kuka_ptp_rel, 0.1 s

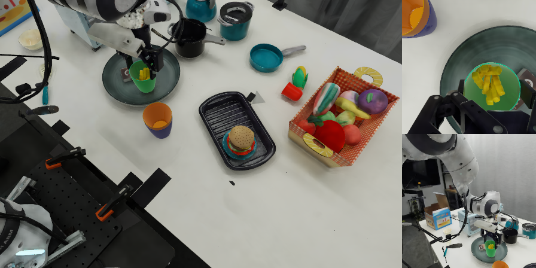R joints 5 18 6 -129 -4 139 2, 491 98 88, -16 -4 -99, -20 98 0, 77. Camera 215 -359 684, 35 29 -89, 64 -77 0

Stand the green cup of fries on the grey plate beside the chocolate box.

PTP_REL {A1 -0.03, A2 -0.10, A3 0.01, A4 -0.17, A5 0.09, A6 0.28, A7 0.05}
GRIP(37.2)
